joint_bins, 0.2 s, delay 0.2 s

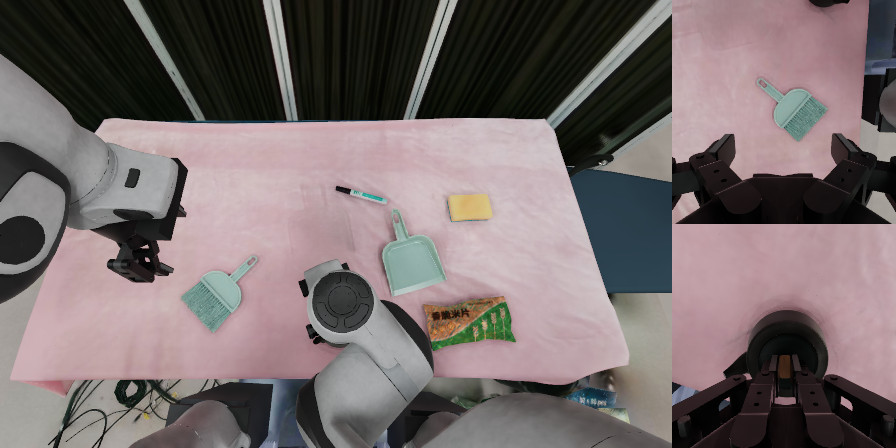R joints 44 -10 0 -168 1 159 -26, 238 -16 84, 0 0 -100, 42 -91 0, 10. L joints -1 -40 1 -152 -1 112 44, 331 248 309, -1 -3 -100, -100 -2 1, 85. Camera 190 -10 757, 37 1 -93, 4 -100 0

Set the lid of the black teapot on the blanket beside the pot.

128 119 128 129 128 118 128 0 128 128 128 128 128 128 128 255
